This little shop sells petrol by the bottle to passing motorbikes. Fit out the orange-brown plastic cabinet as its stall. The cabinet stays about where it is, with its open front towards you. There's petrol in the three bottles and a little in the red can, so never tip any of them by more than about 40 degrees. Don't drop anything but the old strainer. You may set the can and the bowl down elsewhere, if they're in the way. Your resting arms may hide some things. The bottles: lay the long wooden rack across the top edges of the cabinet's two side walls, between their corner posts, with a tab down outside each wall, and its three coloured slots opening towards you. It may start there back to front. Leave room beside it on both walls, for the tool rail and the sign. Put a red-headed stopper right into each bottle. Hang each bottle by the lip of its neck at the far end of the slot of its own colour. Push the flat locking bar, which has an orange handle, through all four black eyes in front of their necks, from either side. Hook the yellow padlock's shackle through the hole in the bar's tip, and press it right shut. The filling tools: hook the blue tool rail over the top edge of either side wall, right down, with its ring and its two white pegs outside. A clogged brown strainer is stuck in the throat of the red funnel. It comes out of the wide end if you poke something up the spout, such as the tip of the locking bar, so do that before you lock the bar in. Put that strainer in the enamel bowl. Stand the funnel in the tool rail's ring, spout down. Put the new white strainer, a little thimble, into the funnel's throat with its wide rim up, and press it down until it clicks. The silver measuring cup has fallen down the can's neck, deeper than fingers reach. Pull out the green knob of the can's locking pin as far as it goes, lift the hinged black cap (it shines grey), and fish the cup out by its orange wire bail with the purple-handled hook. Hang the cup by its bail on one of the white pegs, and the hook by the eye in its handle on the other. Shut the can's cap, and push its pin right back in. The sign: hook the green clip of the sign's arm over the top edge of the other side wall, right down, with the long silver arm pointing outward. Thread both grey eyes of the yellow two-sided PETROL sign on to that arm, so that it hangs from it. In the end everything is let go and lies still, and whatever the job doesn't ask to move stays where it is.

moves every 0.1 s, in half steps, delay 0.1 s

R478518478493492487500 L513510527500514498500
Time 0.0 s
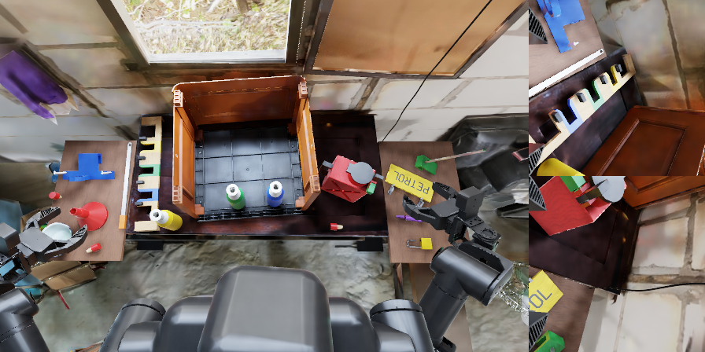C573 R608715306470559575593503536094e582701193 L362711286540556572587501451095e392679177

R455536456487484471500 L524522554500528496500
R432552447480472460500 L533538569500542502500
R420562446473462452500 L537552569501548506500
R411566451471454455480e570436455 L539562566499548510491
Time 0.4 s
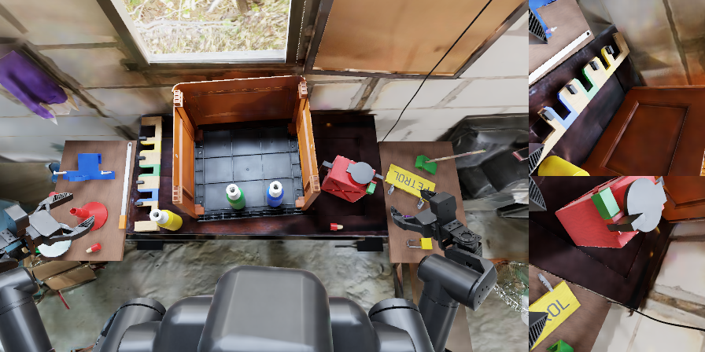C573 R599722298476573564587487548094e585696185 L368716296555556561573503432095e384678188

R403568456472452461480e583438484 L536566561500546516491
R401568460472450467469 L536566555498544520488
R396564464473446473478 L535566551496542522491
R400554466474446479477 L535562547492540525494
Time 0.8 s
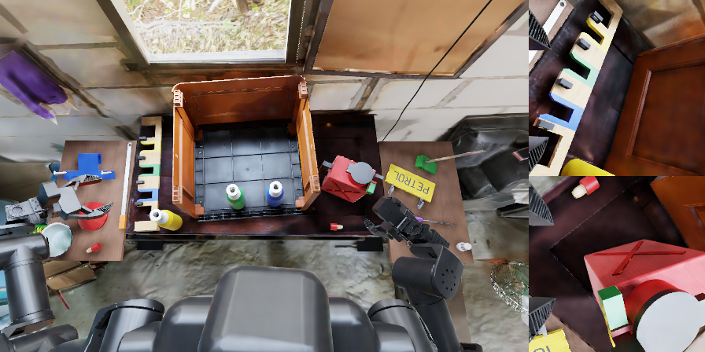C573 R581736290481590540560478577069e600685184 L375729308565565541546510412084e377677209

R402546468472444483485 L533558545491538525500
R410534469473442487491 L531550543487538526500
R416524468473442489500 L531546543483536526500
R439516476477454492500 L526530536484528520500
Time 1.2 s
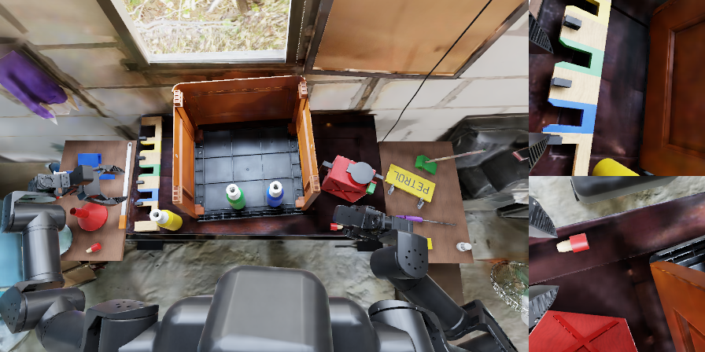C573 R562744282481597513522491597050e612680201 L381742315559579516518507402080e378676229

R460510486483464496500 L521516524487520513500
R483506496492480497500 L507506513493510507500
R496502502498494498500 L505500508
Le494492499
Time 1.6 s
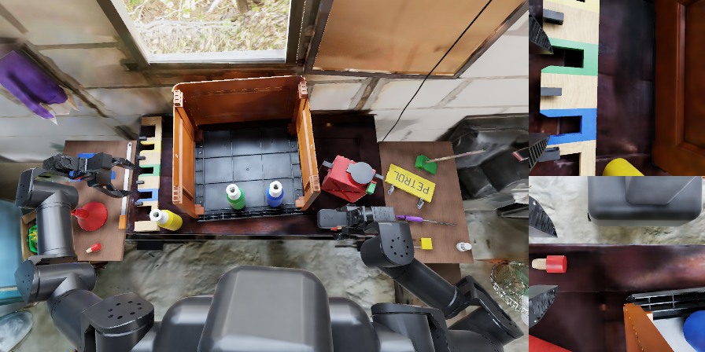C573 R555746280482598500501500600050e614680213 L384745319553585503505500400080e382676242

Le493494495
hold
hold
hold
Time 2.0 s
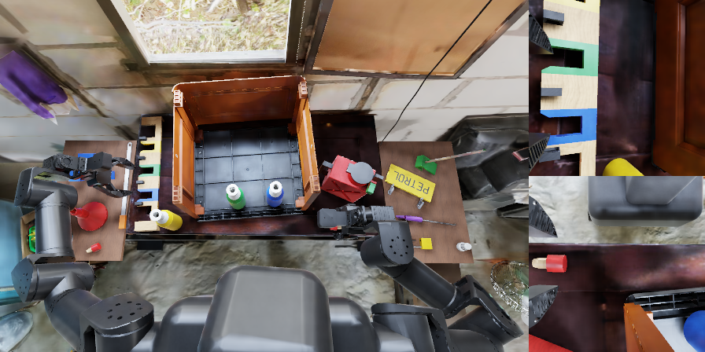C573 R555746280482598500501501600050e614680213 L384745319553585503505500400080e382676242

L514520503
L526538503
L534550501
L532550499
L522538498
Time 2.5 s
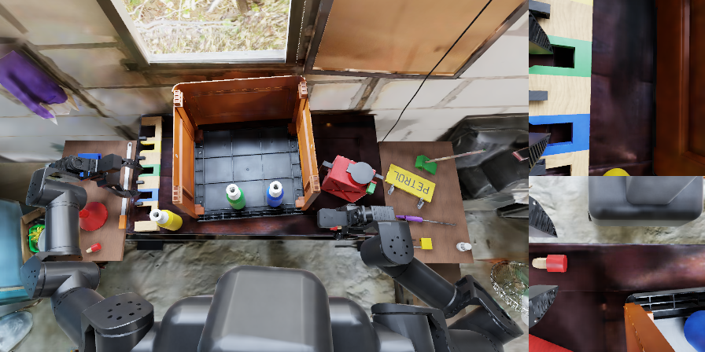C573 R555746280483598500501501600050e614680213 L389752320553585503505500400080e384678243

L514524497
L504510500500500500460
L502504500500500500460
L500500500500500500460
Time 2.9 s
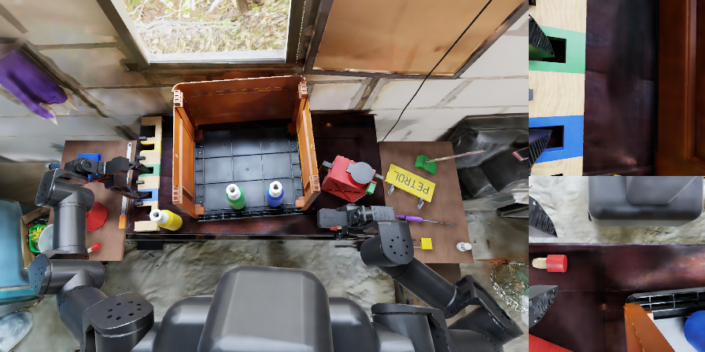C573 R555746280483598500501501600050e614680213 L392756320553585503505500400070e386680243

L500500500500500500460
L500500500500500500460
L500500500500500500460
L496480498
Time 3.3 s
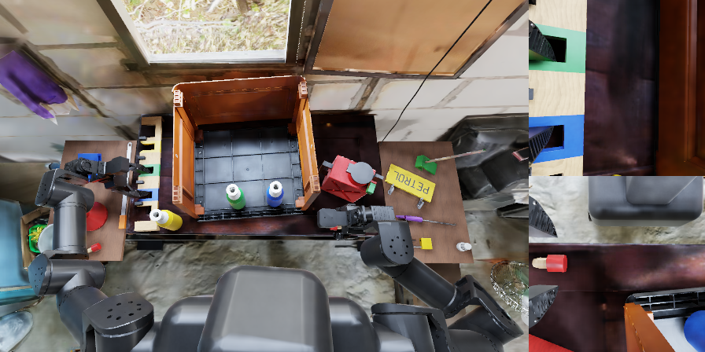C573 R555746280483598500501501600050e614680213 L392756320553585502505500400066e385679243

L491460495
L489448495e467474471
L491450493e467472473
L489452491
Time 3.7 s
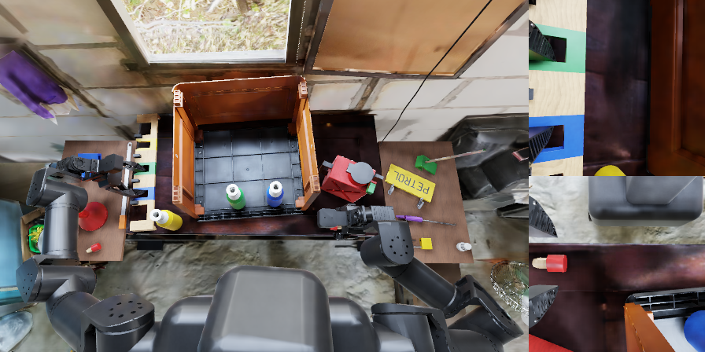C573 R555746280483598500501501600050e614680213 L390748319553585503506500400066e381677239

L491452491
L487436489509494485490
L484424482513488471490
L478424466518478456490
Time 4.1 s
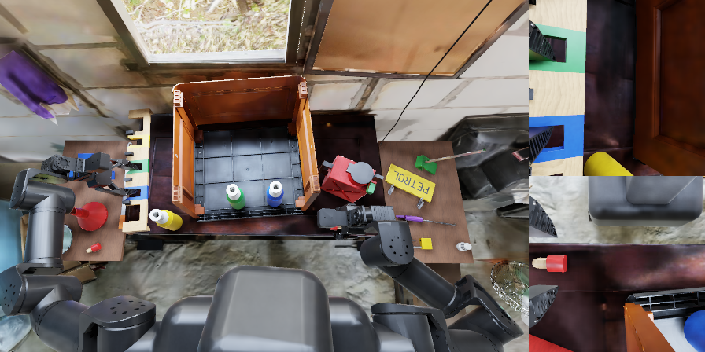C573 R555746280483598500501501600050e614680213 L389737317559580507508502400066e377672233

L484426457520472444490
L497432454512468444490
L514430458509468447490e486488407
L539422468501472456490e484468401
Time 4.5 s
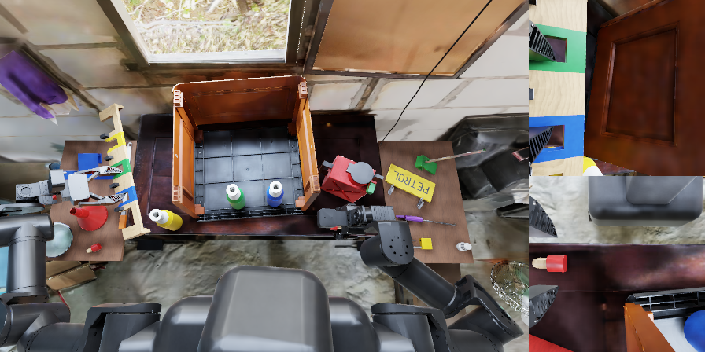C573 R555746280483598500501501600050e614680213 L388720311582549530531507405066e373670218

L553422472492474465490
L575414482487476475490
L584410491482476482490
L594408498481480490490
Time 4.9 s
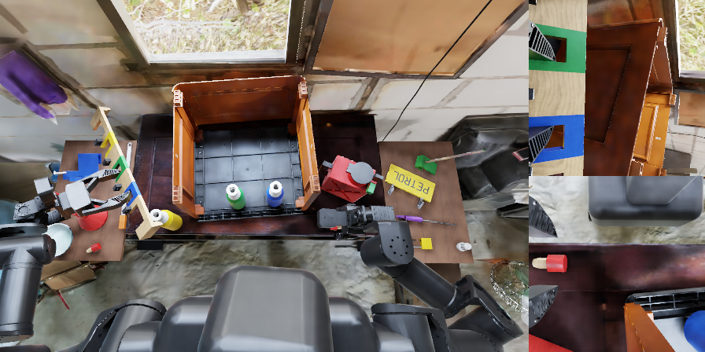C573 R555746280483598500501501600050e614680213 L399704308583532546551492414066e372664200

L599410504479482496490
L603414508478482500490
L604418510478482504490
L602428510481484508490
